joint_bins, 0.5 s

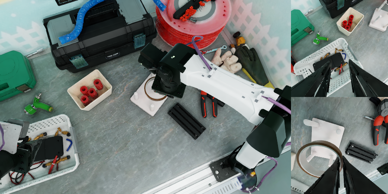R joints 27 108 94 -75 5 70, 327 -158 117, 5 -8 -100, -68 -73 3, 8. L joints 9 77 73 -59 23 38, 317 290 201, 47 -33 -82, -57 -82 0, 40. Camera 142 11 753, 29 -13 -95, -39 -92 0

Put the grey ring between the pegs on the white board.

131 144 110 161 128 157 0 128 128 128 128 128 128 110
